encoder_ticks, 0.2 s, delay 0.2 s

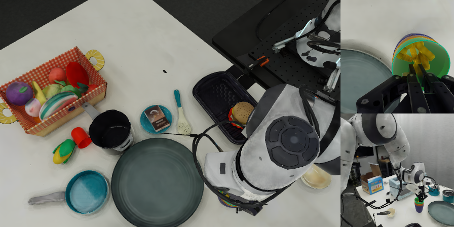R joints 10 25 3 -120 -6 149 19, 581 131 92, 5 -1 -100, 2 100 -1, 11. Camera 764 124 756, -30 -34 -89, -76 65 1
2156,2330,2085,681,1978,3745,2261,11

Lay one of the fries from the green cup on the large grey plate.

2150,2335,2092,689,1991,3736,2251,12
